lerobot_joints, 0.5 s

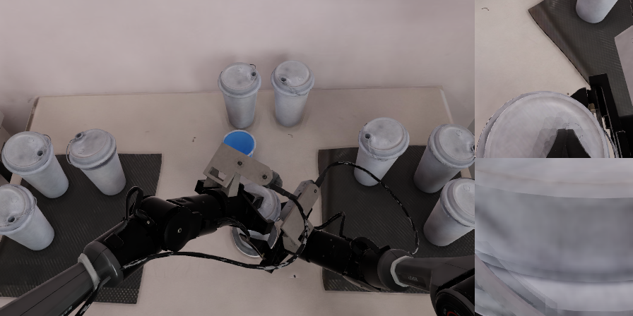R joints 25 104 -33 -40 -46 16, 320 -30 74, 52 77 -38, 82 -57 -2, 69. L joints -40 91 -65 -24 24 12, 316 -28 173, 42 -56 -72, -63 -75 22, 0. Camera -2 -14 848, 52 2 -86, -1 -100 -3
{"right_j1.pos": 24.6, "right_j2.pos": 104.0, "right_j3.pos": -33.4, "right_j4.pos": -40.0, "right_j5.pos": -45.9, "right_j6.pos": 16.0, "right_grip.pos": 74, "left_j1.pos": -40.5, "left_j2.pos": 90.8, "left_j3.pos": -65.4, "left_j4.pos": -23.7, "left_j5.pos": 24.3, "left_j6.pos": 11.7, "left_grip.pos": 0}

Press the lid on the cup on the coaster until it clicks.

{"right_j1.pos": 24.6, "right_j2.pos": 104.0, "right_j3.pos": -33.7, "right_j4.pos": -40.8, "right_j5.pos": -44.8, "right_j6.pos": 16.7, "right_grip.pos": 69, "left_j1.pos": -40.5, "left_j2.pos": 90.7, "left_j3.pos": -69.1, "left_j4.pos": -18.9, "left_j5.pos": 30.3, "left_j6.pos": 6.4, "left_grip.pos": 0}
